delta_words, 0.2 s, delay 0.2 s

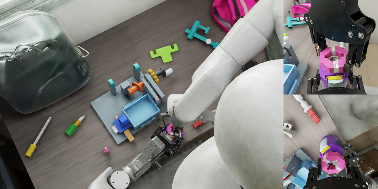R 110 1119 257, 0 100 -2, 2 -2 -100, 49. L 105 1179 255, 69 28 67, 69 0 -72, 60. Camera 1220, 0 95 32, 100 0 0

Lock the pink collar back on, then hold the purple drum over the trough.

R right 1 down 8 away 2 tipaway 0 close 43 L right 0 tipaway 0 close 41
